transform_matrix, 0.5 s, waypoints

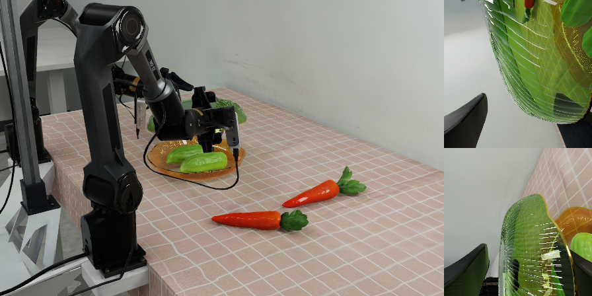R 332 -111 165, 78 59 -20, -2 -30 -96, 65. L 363 78 153, 64 -75 -17, 3 24 -97, 67. Camera -303 -1120 543, 51 78 -36, 84 -54 0
right matrix: 0.626 -0.022 0.779 0.332 -0.749 -0.295 0.593 -0.111 0.217 -0.955 -0.201 0.165; gripper: 0.065
left matrix: -0.769 0.034 0.638 0.363 -0.613 0.243 -0.752 0.078 -0.180 -0.970 -0.166 0.153; gripper: 0.067

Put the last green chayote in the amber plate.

right matrix: 0.660 -0.030 0.751 0.332 -0.681 -0.446 0.581 -0.102 0.317 -0.894 -0.315 0.131; gripper: 0.084
left matrix: -0.747 0.024 0.664 0.363 -0.626 0.313 -0.715 0.077 -0.225 -0.949 -0.219 0.121
